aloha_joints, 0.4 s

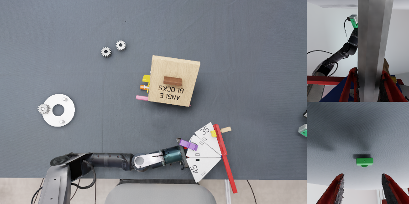R joints -1 91 -69 -70 -45 -81, 344 -633 54, 51 -33 -80, 55 84 0, 42. L joints 22 161 -67 141 16 104, 208 -166 103, 24 -97 0, 97 24 0, 24. Camera 279 0 995, 11 1 -99, -2 -100 -1
[0.388, 2.817, -1.174, 2.468, 0.288, 1.816, 0.24, -0.011, 1.593, -1.202, -1.228, -0.782, -1.406, 0.42]

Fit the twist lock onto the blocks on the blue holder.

[0.388, 2.817, -1.174, 2.468, 0.288, 1.816, 0.00, -0.015, 1.631, -1.252, -1.224, -0.766, -1.412, 0.43]
